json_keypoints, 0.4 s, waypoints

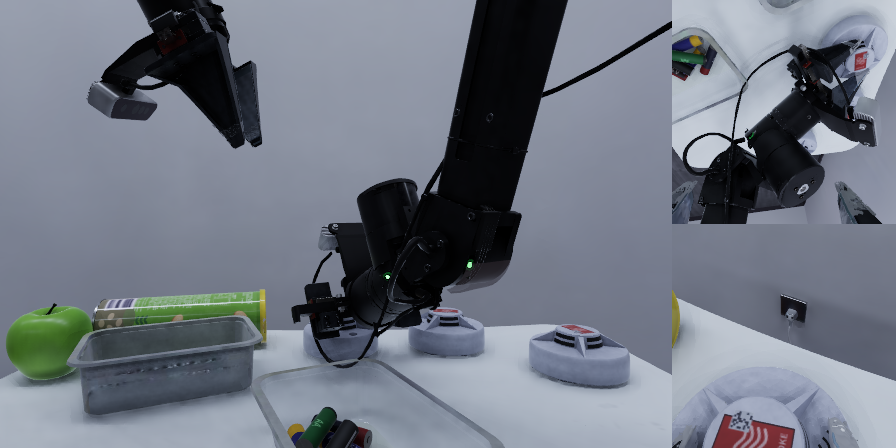R 492 -21 39, 81 38 -44, 42 -91 0, 63. L 344 65 253, 13 -42 -90, 99 1 14, 68. Camera -46 -30 183, 100 3 -4, 3 -100 -2
{"right": {"points": [394.7, -66.1, 91.8, 474.9, 17.0, 38.9, 510.0, -58.3, 39.0]}, "left": {"points": [327.9, 114.9, 361.1, 387.3, 65.1, 259.5, 300.0, 64.4, 247.0]}}

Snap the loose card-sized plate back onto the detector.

{"right": {"points": [380.4, -73.0, 123.3, 460.4, 10.5, 70.3, 495.8, -65.6, 70.4]}, "left": {"points": [327.9, 115.1, 360.9, 387.8, 65.4, 259.4, 299.8, 64.7, 246.7]}}
